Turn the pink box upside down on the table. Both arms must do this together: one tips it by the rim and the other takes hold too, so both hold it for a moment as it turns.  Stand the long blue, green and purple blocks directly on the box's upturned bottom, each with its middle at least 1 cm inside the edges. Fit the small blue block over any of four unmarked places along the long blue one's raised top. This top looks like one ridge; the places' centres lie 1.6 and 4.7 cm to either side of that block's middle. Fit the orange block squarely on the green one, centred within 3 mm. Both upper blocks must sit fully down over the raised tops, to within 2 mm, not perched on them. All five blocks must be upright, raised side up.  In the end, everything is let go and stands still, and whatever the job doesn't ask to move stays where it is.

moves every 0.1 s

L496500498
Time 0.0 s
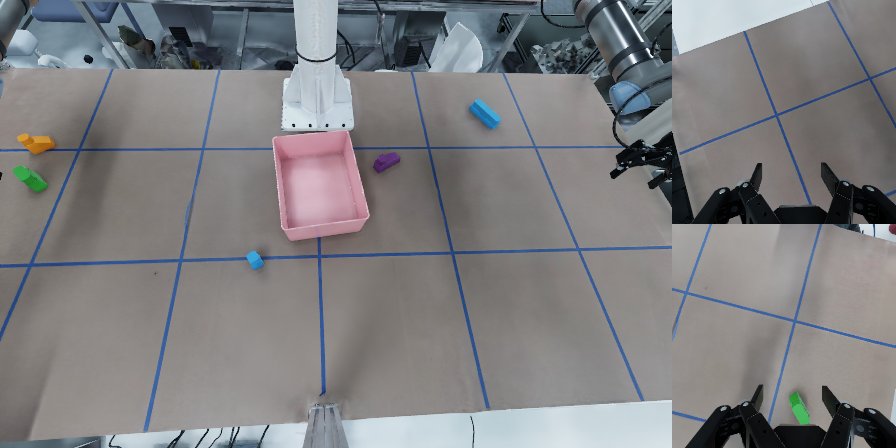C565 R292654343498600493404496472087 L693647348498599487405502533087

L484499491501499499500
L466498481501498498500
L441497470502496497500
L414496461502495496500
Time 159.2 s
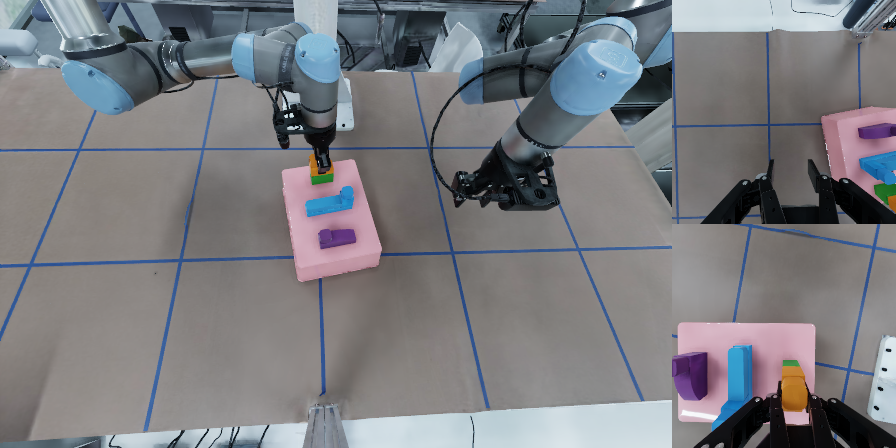C565 R495660364501600500478500598032 L577634324500600500400500497054

R498507500
R499504500500500500523
R499503500500500500523
R499502500500500500523
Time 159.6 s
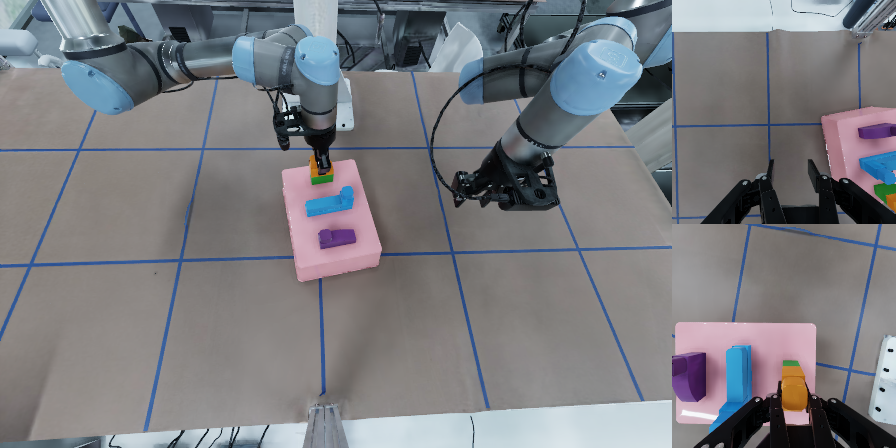C565 R495661364501600500478500598032 L577634324500600500400500497054

R498502500500501500523
R498501500500501500523
R499500500500500500509
hold
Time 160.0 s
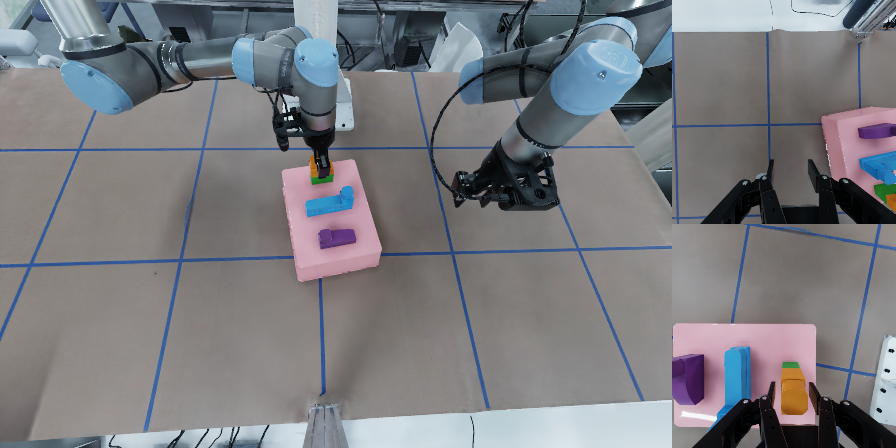C565 R494662364501600500479500598054 L577634324500600500400500497054

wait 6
R500494500
R500488500
R501482499
R501479499
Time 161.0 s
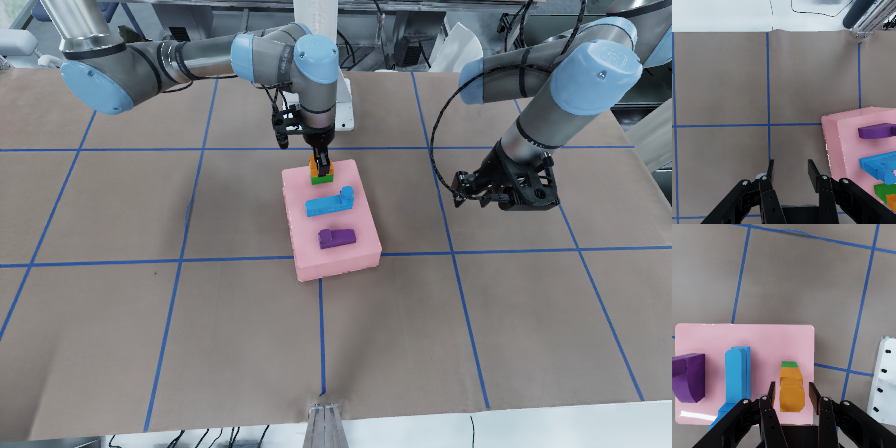C565 R494660365501600500478500598054 L577634324500600500400500497054

R501477498
R501476498
R501475498
R501476498
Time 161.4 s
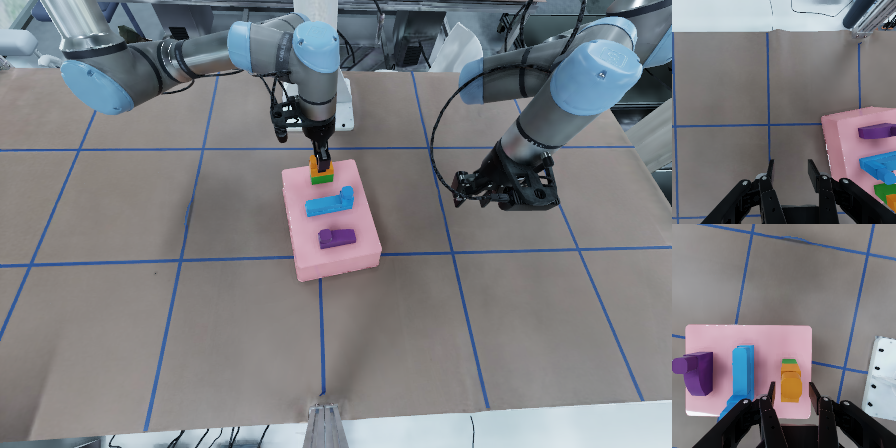C565 R494654364501600500478500598054 L577634324500600500400500497054

R501476499
R501475499
R501475499
R501476499
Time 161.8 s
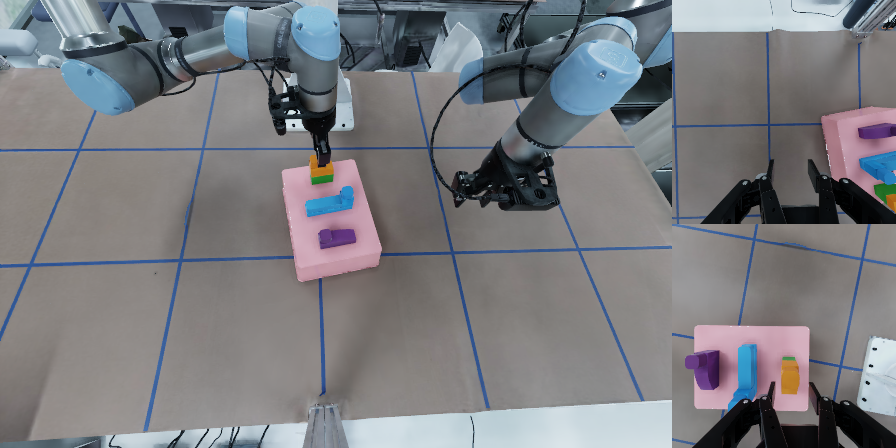C565 R494649364501600500478500598054 L577634324500600500400500497054

R501476498
R501476498
R501475498
R501476498
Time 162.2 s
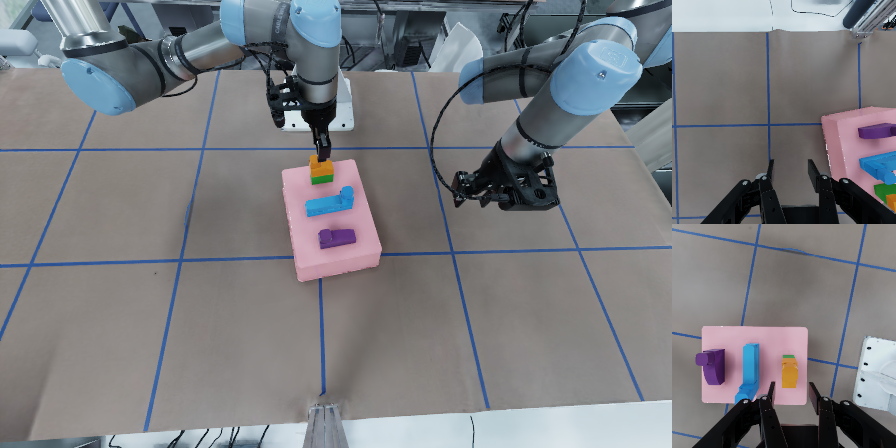C565 R494643364501600500478500598054 L577634324500600500400500497054

R501476499
R501475499
R501475499
R501476499
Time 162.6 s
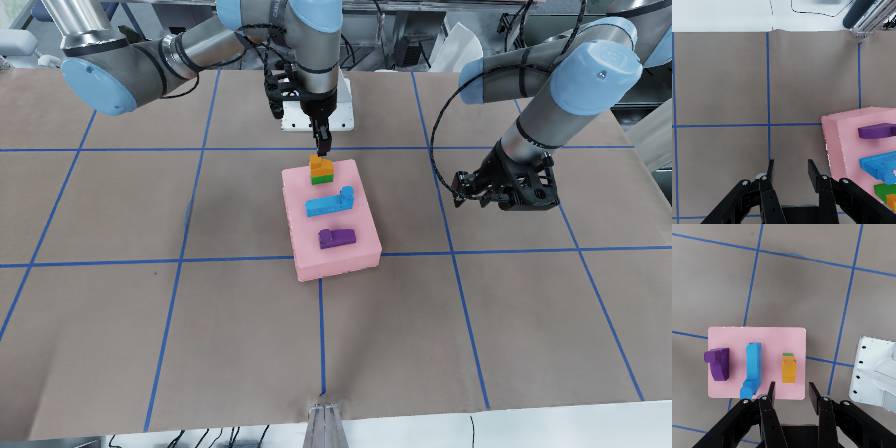C565 R494638364501600500478500598054 L577634324500600500400500497054

R501482499
R501488498
R501492498
R500495498
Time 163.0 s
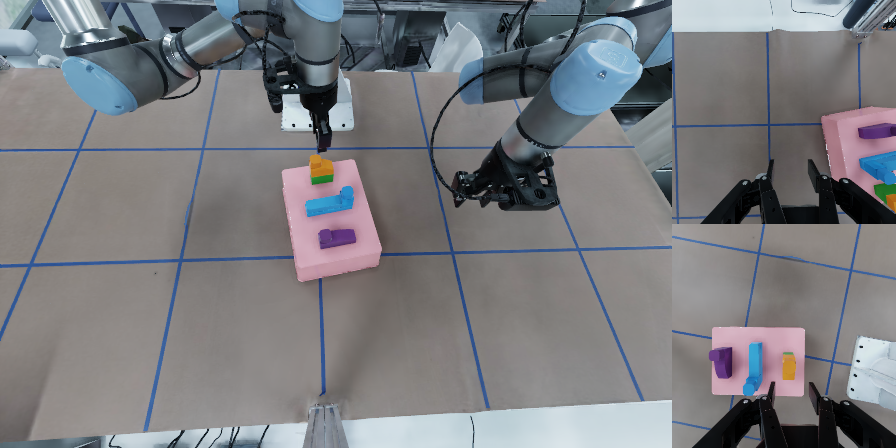C565 R494635364501600500478500598054 L577634324500600500400500497054

R500497499
R500498499
R501498499
hold
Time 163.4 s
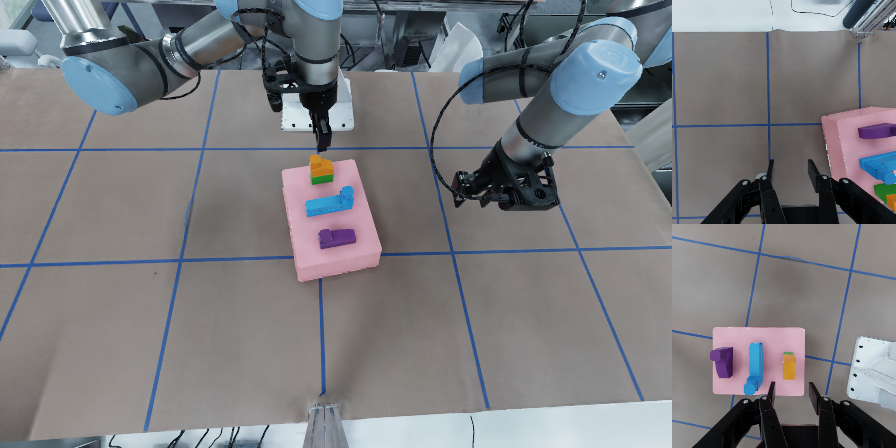C565 R494634364501600500478500598054 L577634324500600500400500497054

hold
hold
hold
hold
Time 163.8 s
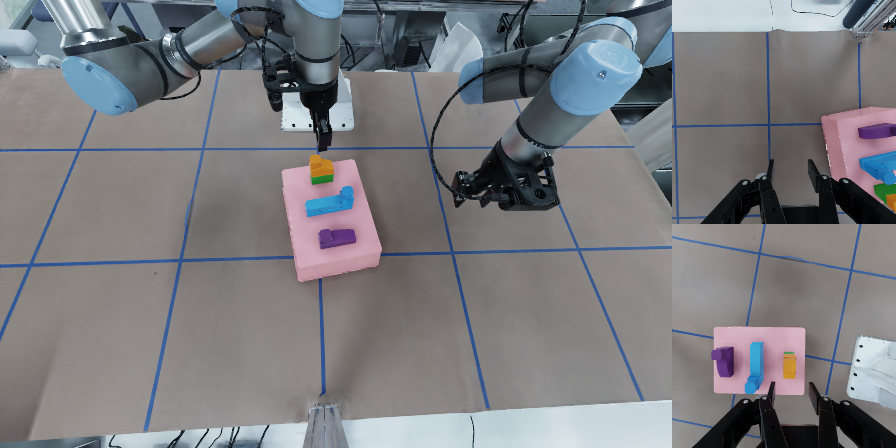C565 R494634364501600500478500598054 L577634324500600500400500497054

hold
hold
hold
hold
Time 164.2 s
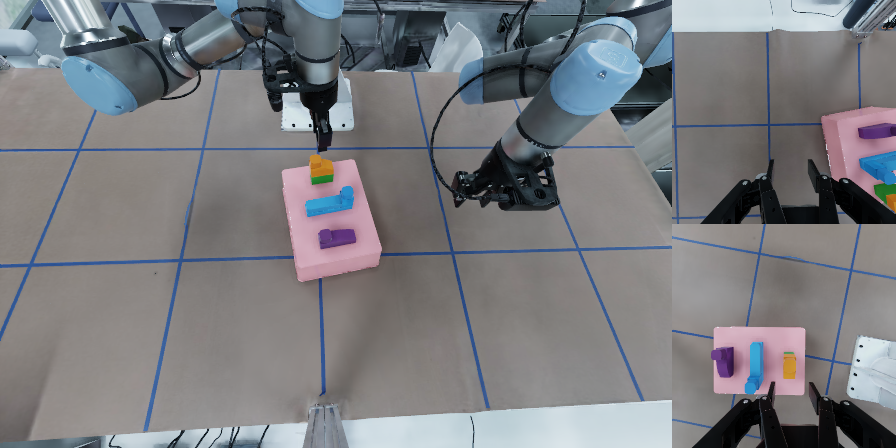C565 R494634364501600500478500598054 L577634324500600500400500497054

hold
hold
hold
hold
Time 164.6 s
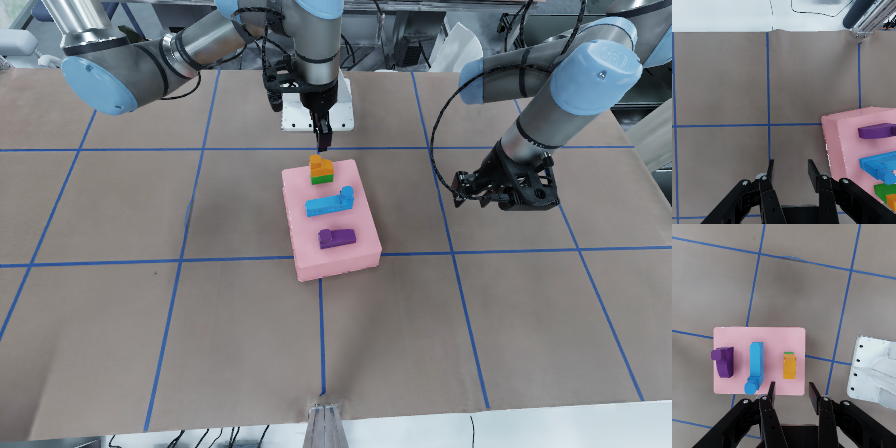C565 R494634364501600500478500598054 L577634324500600500400500497054

hold
hold
hold
hold
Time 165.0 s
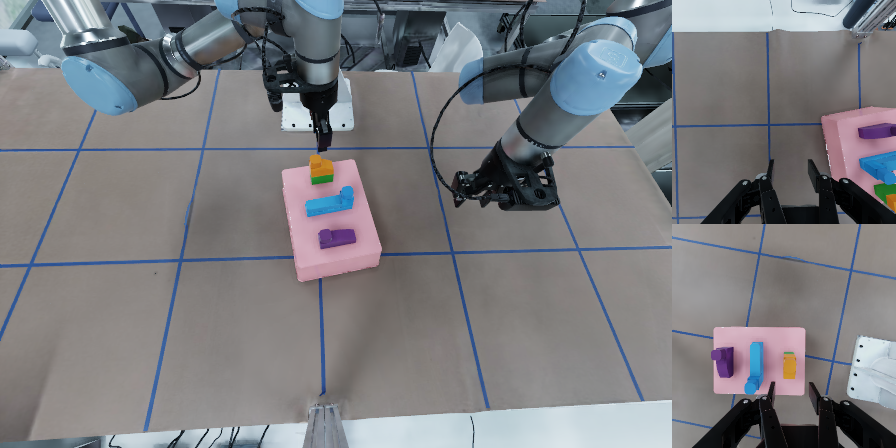C565 R494634364501600500478500598054 L577634324500600500400500497054

done
